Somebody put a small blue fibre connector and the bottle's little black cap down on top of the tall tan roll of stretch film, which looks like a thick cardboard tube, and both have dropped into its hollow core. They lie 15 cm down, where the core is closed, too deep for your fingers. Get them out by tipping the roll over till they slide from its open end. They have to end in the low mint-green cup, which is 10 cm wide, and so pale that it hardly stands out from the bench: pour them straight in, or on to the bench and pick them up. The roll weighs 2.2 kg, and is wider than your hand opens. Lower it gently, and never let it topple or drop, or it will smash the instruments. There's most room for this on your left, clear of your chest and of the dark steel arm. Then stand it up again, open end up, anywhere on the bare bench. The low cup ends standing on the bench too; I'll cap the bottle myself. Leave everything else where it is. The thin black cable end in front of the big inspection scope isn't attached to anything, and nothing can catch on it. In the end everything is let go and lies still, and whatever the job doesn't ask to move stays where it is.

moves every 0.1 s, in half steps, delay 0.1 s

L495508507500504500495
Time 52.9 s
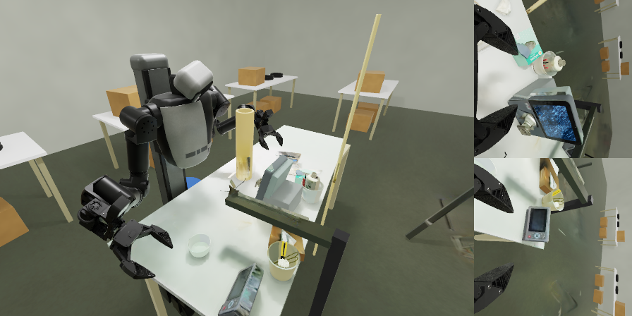C529 R451648347580556479474500403092e391644436 L561648532539556427411501454092e455632577

L488514516500508500495
L486520524498508501500
L486520524498508501500e489476529
L486520524499508503500e490470535
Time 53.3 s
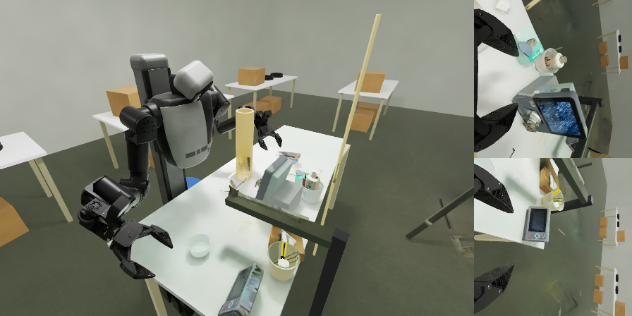C529 R451648347580556479474500403092e391644436 L558651535534554423408501460088e453631579

L493516520501506502500
L493514516500506500494
L489516518498508501494
L487518521499510503495e498476529
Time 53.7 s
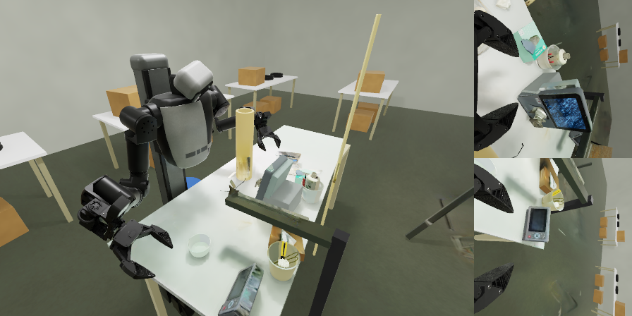C529 R451648347580556479474500403092e391644436 L556654539530555422406501465084e452627583

L488518523498510501500e498470533
L486522524501510502500
L488520520501506502500
L489516518500506500494
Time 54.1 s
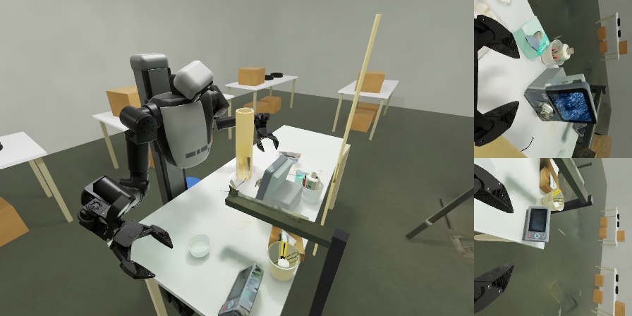C529 R451648347580556479474500403092e391644436 L554657543524554420404501471082e452623587

L487518519498508501494e502482520
L487520521498510501495e505478525
L486522524501510502500
L485520522499510503500
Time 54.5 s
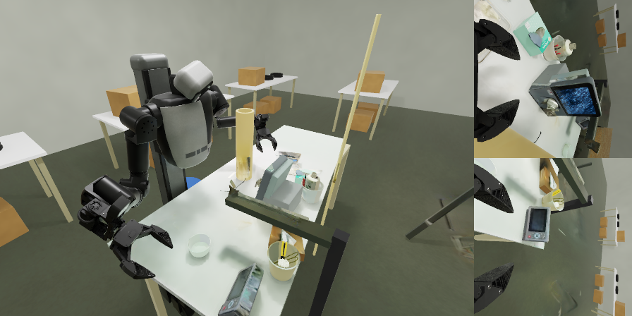C529 R451648347580556479474500403092e391644436 L551660546519554418402501478077e453621590

L488514516498508501500
L490516515498506501495e506482519
L488518516498508501495e508478523
L482524521501510502500
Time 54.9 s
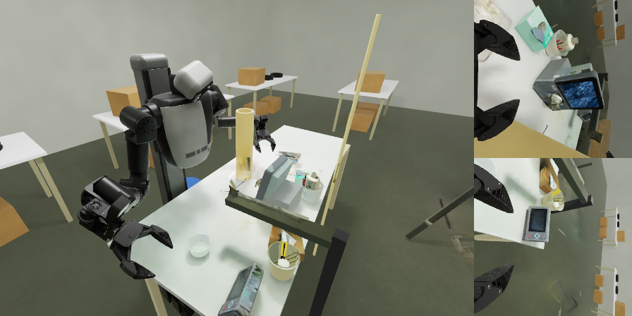C529 R451648347580556479474500403092e391644436 L549663550514553416401501484074e455619592

L483522519499510503500
L485520518498510501500
L490514515498508501500e512484516
L489514513498506501500e512478521
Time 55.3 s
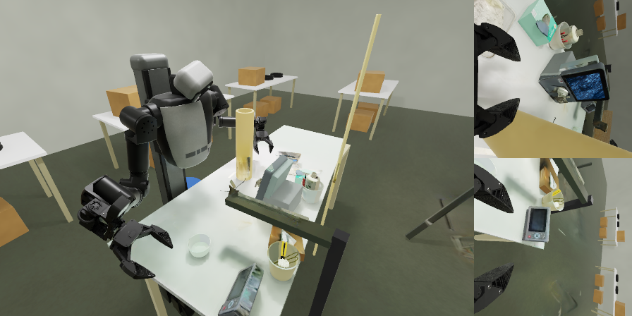C529 R451648347580556479474500403092e391644436 L546667553508552415400500491072e457617594

L484520516501508502495
L482524517501510502500
L482522517498510501500
L484520516498508501500e519486514
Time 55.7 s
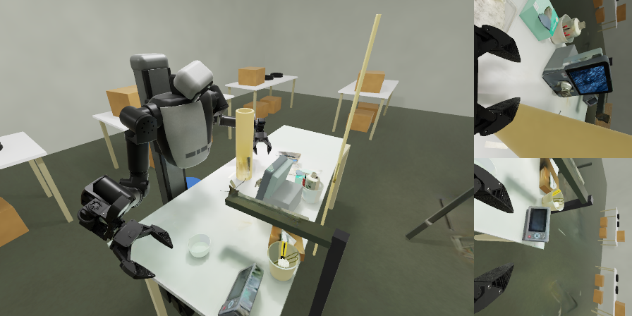C529 R451648347580556479474500403092e391644436 L542670556502552415400500498068e460615597

L489516513498506501500e515478519
L485518513501508502500
L482522513501508502500
L480522513500510500500
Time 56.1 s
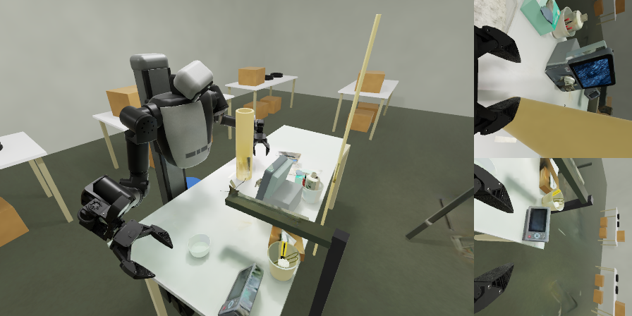C529 R451648347580556479474500403092e391644436 L539674559497551414400500503068e463613599

L483522514498510501500e523486512
L485522513498508501500e526480518
L484520512501506502500
L483518510501506502495
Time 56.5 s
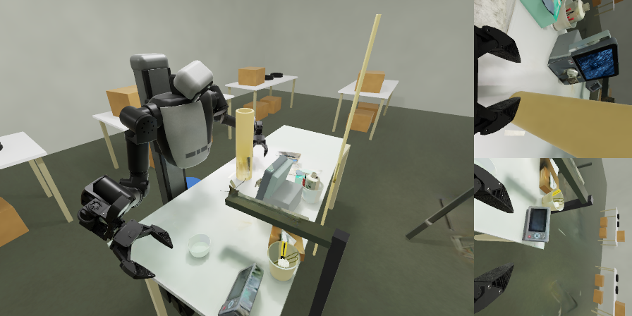C529 R451648347580556479474500403092e391644436 L536677561492551414400500509068e467612600

L481518511500508500495
L481520511498510501500e528490509
L481522511498508501500e532484512
L477526513501510502500
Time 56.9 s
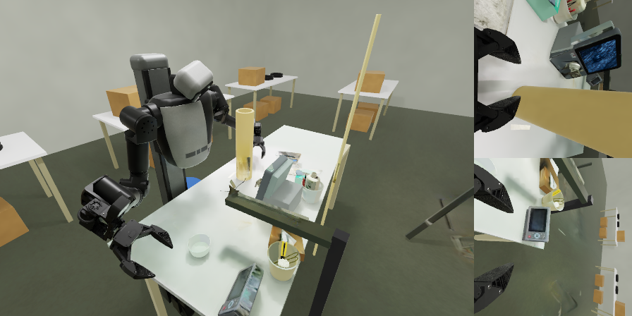C529 R451648347580556479474500403092e391644436 L533680563487550414401501516063e470612601

L480520509501506502500
L485516506499506503500
L483518507498508501500e528492505
L485520506500506500500e531490506
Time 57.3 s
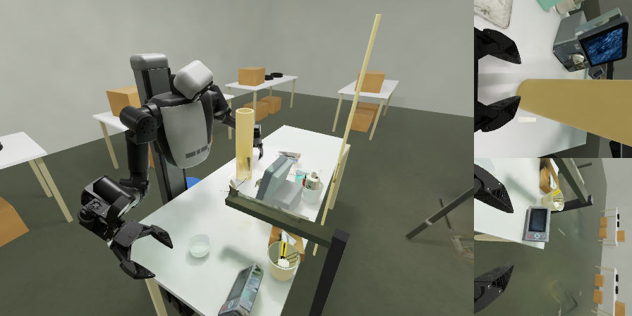C529 R451648347580556479474500403092e391644436 L529684564483549414402501520063e474612601

L477522508502508503500
L479518507501506502500
L489514504500506500500
L489512504e524494502
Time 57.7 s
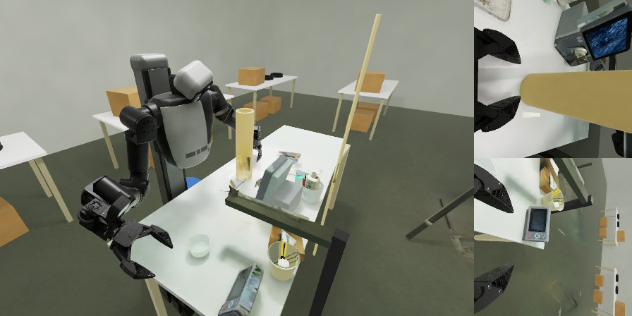C529 R451648347580556479474500403092e391644436 L525687566478549416403500525063e478611601

L492508502e526486506
L485510506501506502500
L487512505
L492510502
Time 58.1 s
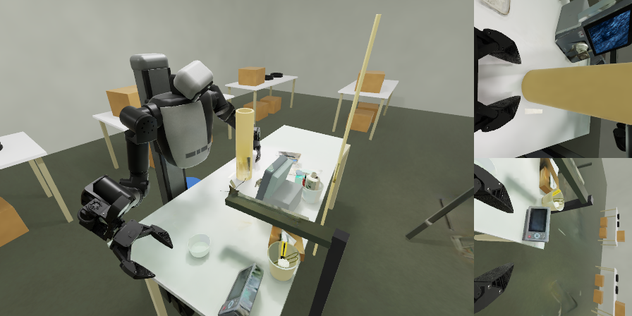C529 R451648347580556479474500403092e391644436 L523689566476549416404500528063e481611601

L492508502498502501500e519496501
L492508502e523492501
L490510503503506501500
L492508502
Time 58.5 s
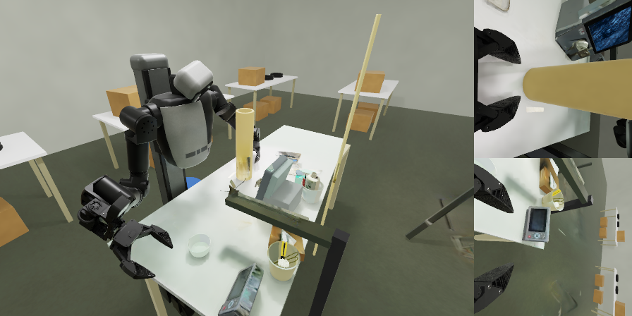C529 R451648347580556479474500403092e391644436 L522691567474549416404500529063e483611600

L495506503
L494506501500502500500
L492508502e517500497
L492508502498502501500e521498497
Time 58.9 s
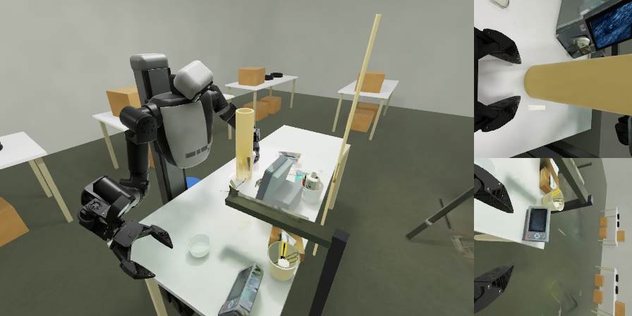C529 R451648347580556479474500403092e391644436 L521691567474548416405501530063e485612600

L489510504
L490508503501504502500
L494506501
L494506501500502500500
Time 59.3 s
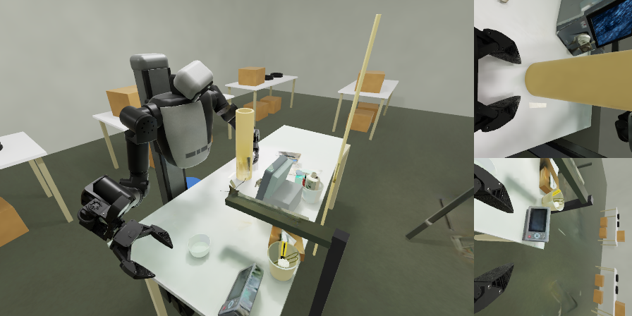C529 R451648347580556479474500403092e391644436 L520693567472548417405500532063e487612599

L494506501
hold
Le508496502
Le508494502
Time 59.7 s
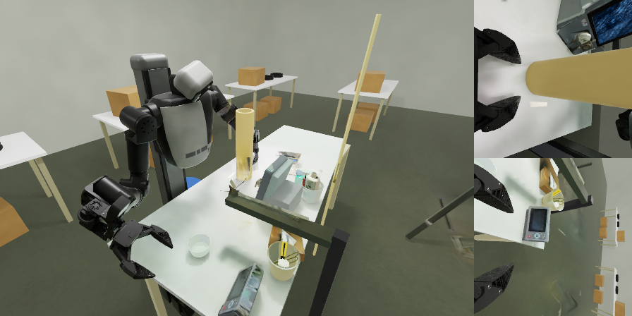C529 R451648347580556479474500403092e391644436 L519693567472548417405501532063e487613598

hold
hold
hold
hold
hold
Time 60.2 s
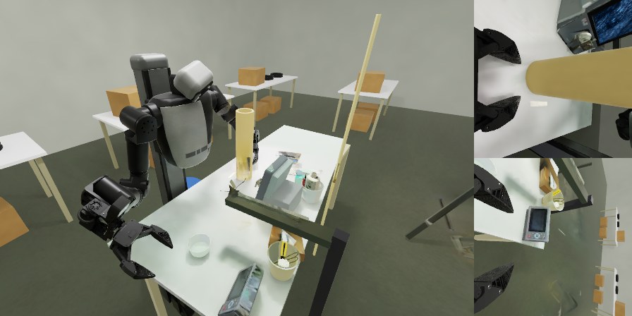C529 R451648347580556479474500403092e391644436 L518694568471548417406500533063e488613598

hold
hold
L501506490
L501512481498502501500
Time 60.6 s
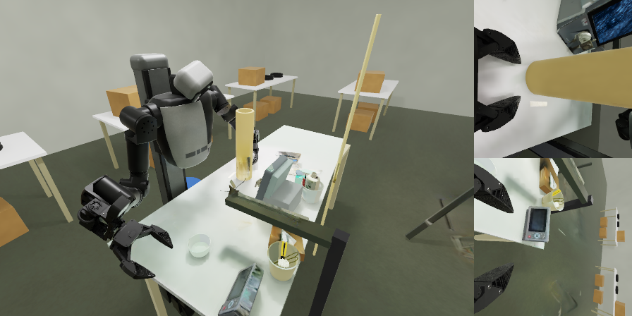C529 R451648347580556479474500403092e391644436 L519694567472548417405500532063e488613598

L498516476497504502500
L499518473497504502500
L497518474497502502500
L495514475497502502500
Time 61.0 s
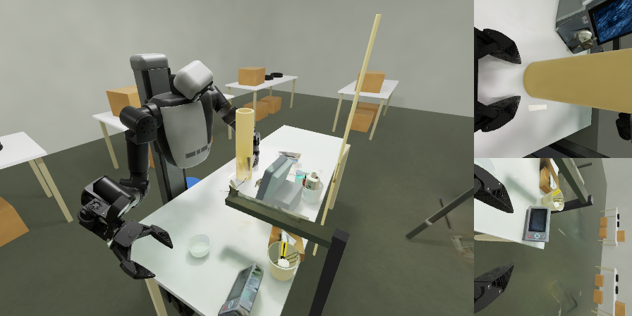C529 R451648347580556479474500403092e391644436 L519697562470546417406501535063e490617595

L488514475497502502500e509510488
L488512475497504502500e510508490
L484510479
L487506477
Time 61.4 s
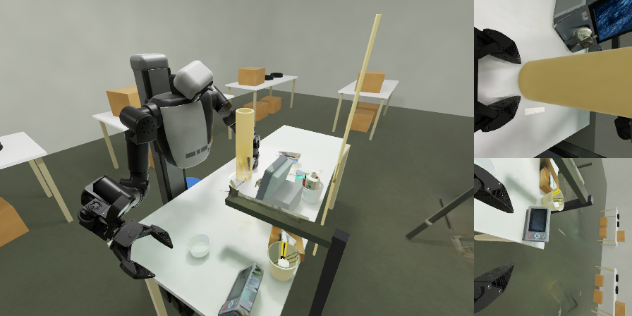C529 R451648347580556479474500403092e391644436 L518699557468544416407501536063e490618594

L486502478
L486500478
L485500477
L484500472
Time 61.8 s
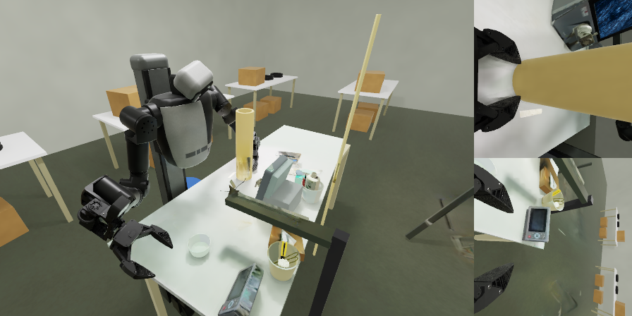C529 R451648347580556479474500403092e391644436 L516700553468545417407500536063e490615596

L484498468
L482498469
L482498469
L484498472
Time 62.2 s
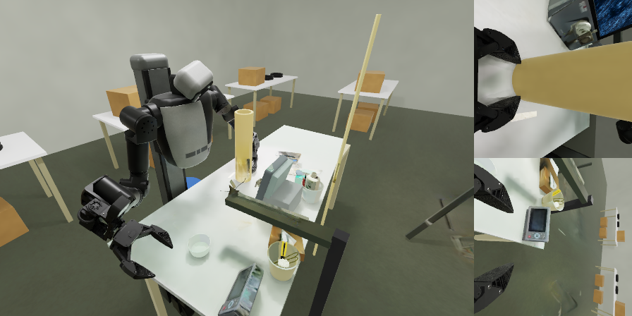C529 R451648347580556479474500403092e391644436 L514700547468545416407500536064e489612598

L484498472
L484498472
L482498469
L482498469
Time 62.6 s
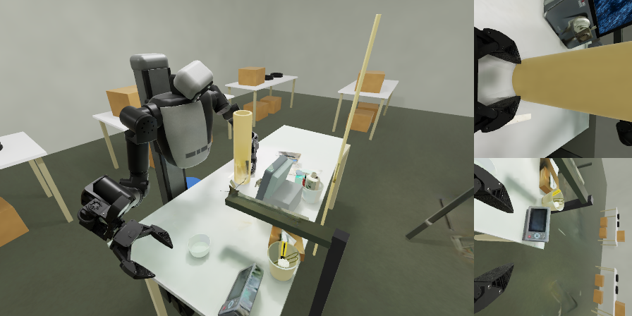C529 R451648347580556479474500403092e391644436 L512700542468545416407500536064e489610600

L482498469
L484498472
L484496472
L484496472
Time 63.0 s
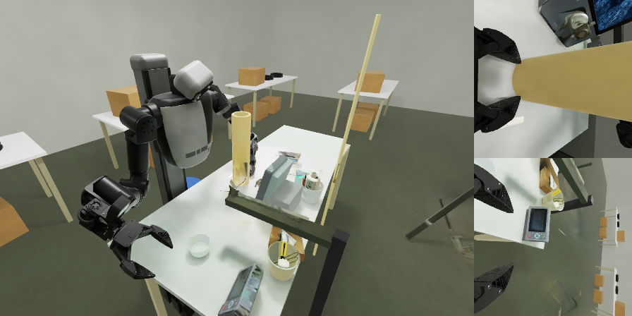C529 R451648347580556479474500403092e391644436 L510700537468545416407500536064e488608601

L482496469
L482498469
L482498469
L484498472
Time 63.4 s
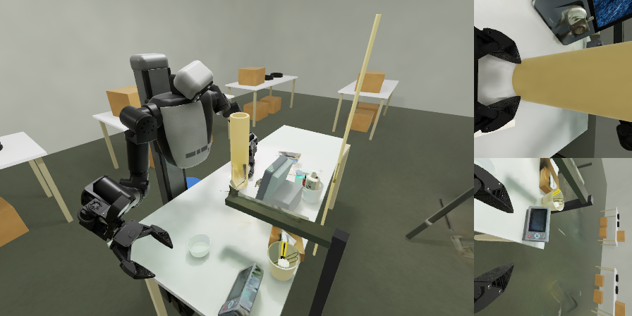C529 R451648347580556479474500403092e391644436 L508700532468545416407500536064e488607602

L484496472
L485496469
L484498468
L484496468
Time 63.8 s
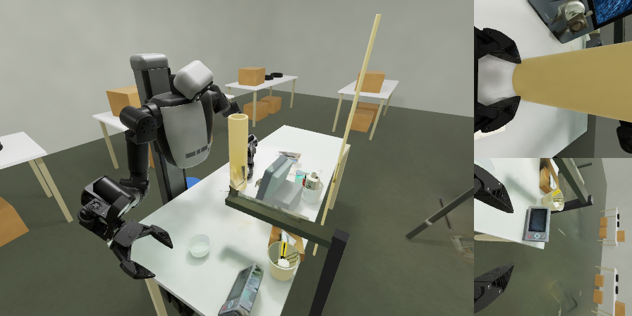C529 R451648347580556479474500403092e391644436 L506700526468545417407500536064e487606602

L483496470
L484496472e486506499
L487498482e486506499
L489496481
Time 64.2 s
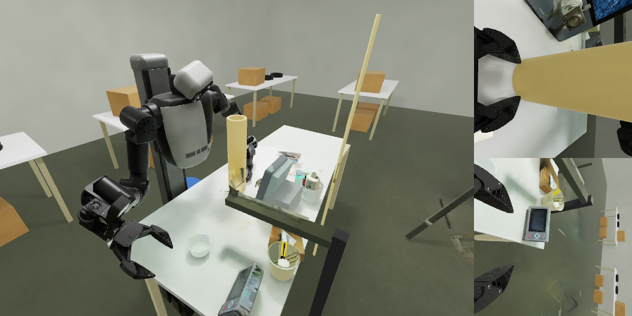C529 R451648347580556479474500403092e391644436 L504700522468545416407500536064e486607602

L489498481
L487496482
L493496495498500501510
L497494504498500501510
